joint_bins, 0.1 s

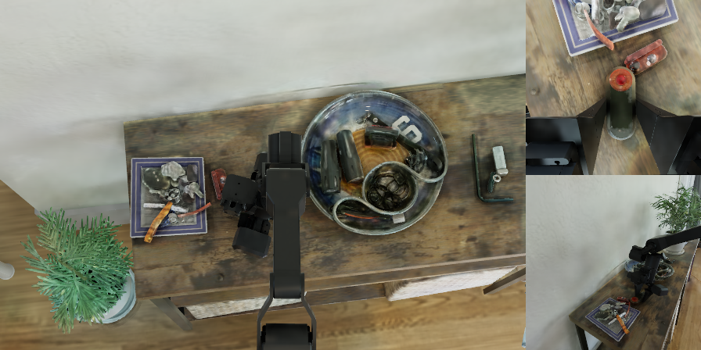R joints -7 142 117 -60 -22 -75, 497 7 17, 11 36 -93, 94 -35 -2, 35. Camera 154 14 1368, 29 -3 -96, -10 -99 0

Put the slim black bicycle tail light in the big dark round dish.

127 127 134 120 128 129 0
